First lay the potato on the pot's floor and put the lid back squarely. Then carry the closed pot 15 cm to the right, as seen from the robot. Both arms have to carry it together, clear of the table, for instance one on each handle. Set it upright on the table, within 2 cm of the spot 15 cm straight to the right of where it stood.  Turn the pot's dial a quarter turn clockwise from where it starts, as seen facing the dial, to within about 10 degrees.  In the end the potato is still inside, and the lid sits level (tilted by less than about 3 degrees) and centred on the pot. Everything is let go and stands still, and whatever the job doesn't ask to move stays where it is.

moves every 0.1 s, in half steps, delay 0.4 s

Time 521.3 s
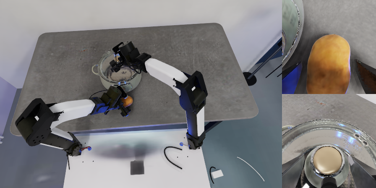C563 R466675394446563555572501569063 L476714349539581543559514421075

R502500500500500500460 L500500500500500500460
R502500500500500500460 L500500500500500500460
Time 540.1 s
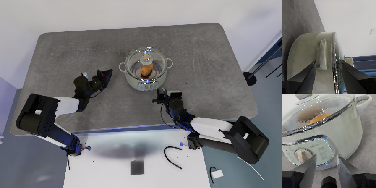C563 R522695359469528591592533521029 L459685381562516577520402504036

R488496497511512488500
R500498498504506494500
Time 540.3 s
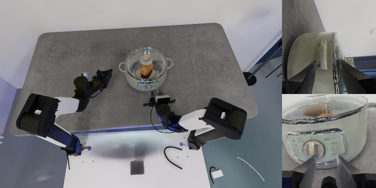C563 R513696357481520596598511517029 L459685381562516577520402505036

R506500498
R504502498
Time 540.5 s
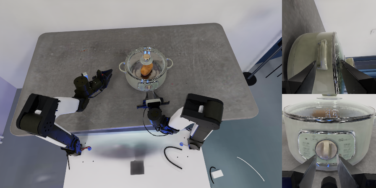C563 R509696356486515598599504514029 L459685381562517577520402505036

R504502498
R504504498
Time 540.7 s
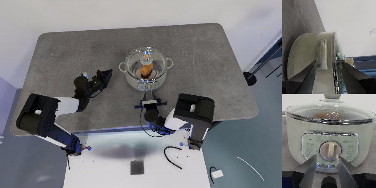C563 R508695356489512599599500511029 L459685381562517577520402505036

R502504498
hold
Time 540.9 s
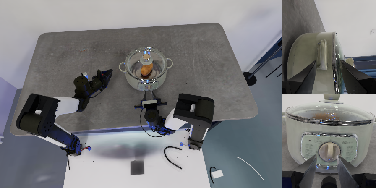C563 R508695356489512599599500511029 L459685381562516577520402505036

hold
hold
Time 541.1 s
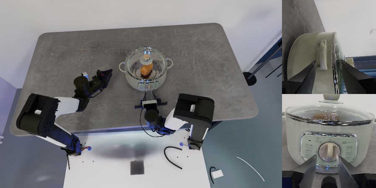C563 R508695356490512599599500511029 L459685381562516577520402505036

hold
R503502514500502502500
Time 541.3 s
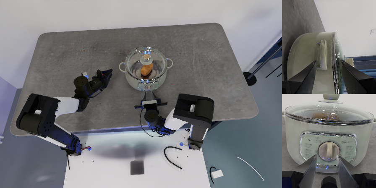C563 R508696356490512599599499510029 L459685381562516577520402504036

R507504526
R503502532
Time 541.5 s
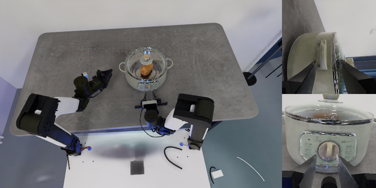C563 R508696356490512599599499510029 L459685381562516577520402504036

R497500528
R493500518500498502480
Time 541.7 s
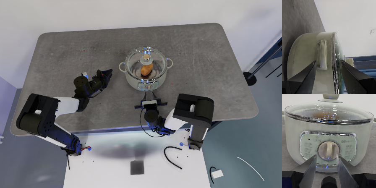C563 R509696356491513599600499509029 L459685381562516577520402504036

R496498508500498502480
R502498504500502500489
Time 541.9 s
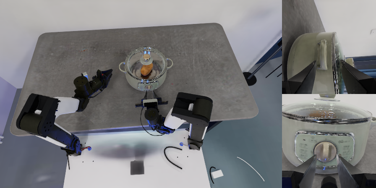C563 R510697359492513599600500508029 L459685381562516577520402504036

R506498504500504500494
R506498504500504500494
